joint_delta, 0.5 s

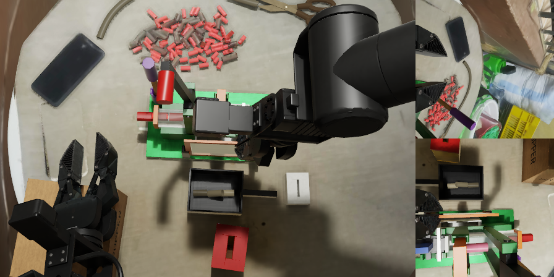R joints -118 -33 142 -124 -96 32 -7, 335 -96 132, 6 24 -97, 97 -24 0, 4. L joints -25 62 -89 -129 56 -31 61, 374 144 171, 91 -13 -40, 1 -94 33, 40. Camera 176 -3 1005, 20 -4 -98, -20 -98 0

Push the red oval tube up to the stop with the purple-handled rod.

R500500500500501499501496 L479427484639344529426501
